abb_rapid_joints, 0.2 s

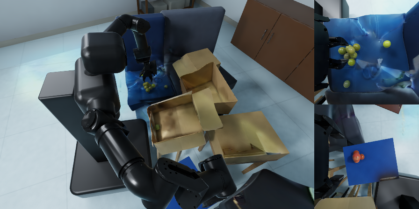R joints 61 -115 -26 -87 59 -56 10, 352 -483 215, 0 0 -100, -3 100 0, 105. L joints 72 142 -9 -97 -137 3 9, 316 452 87, 0 1 -100, 99 -15 -1, 47. Camera 110 -566 1126, 17 57 -80, 96 -28 0
T_ROB_R: MoveAbsJ [61.0,-114.7,-26.4,-86.7,59.2,-55.6,10.4], vmax, fine, tool0;
T_ROB_R: g_MoveTo 104.6;
T_ROB_L: MoveAbsJ [72.1,142.2,-8.5,-96.5,-137.4,2.7,8.5], vmax, fine, tool0;
T_ROB_L: g_MoveTo 47.2;

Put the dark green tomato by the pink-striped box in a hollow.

T_ROB_L: MoveAbsJ [72.2,147.9,-4.4,-94.2,-134.7,-0.2,12.0], vmax, fine, tool0;
T_ROB_L: g_MoveTo 52.6;
